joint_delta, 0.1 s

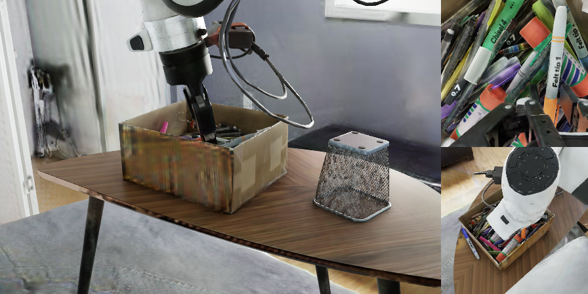R joints 9 33 4 -71 -10 93 -29, 661 105 85, -18 -18 -97, -71 71 0, 28. Camera 179 780 381, 53 -78 -35, -83 -56 0

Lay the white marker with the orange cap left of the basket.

R499479500460499518510501
